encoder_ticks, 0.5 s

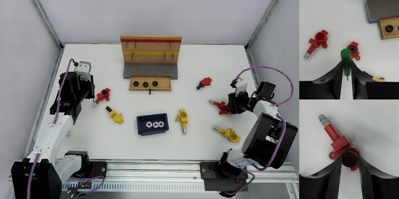R joints -28 82 42 -20 -36 -46, 300 -376 57, 62 33 -71, 46 -89 0, 30. L joints -2 58 39 -9 6 3, 330 278 175, 88 -13 -47, -15 -99 -1, 15. Camera -174 16 938, 50 0 -87, 1 -100 0
1731,2984,2523,1815,1642,1529,30,2026,2706,2494,1948,2115,2086,15

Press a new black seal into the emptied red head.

1733,2999,2509,1843,1647,1533,0,2026,2706,2494,1948,2115,2086,0
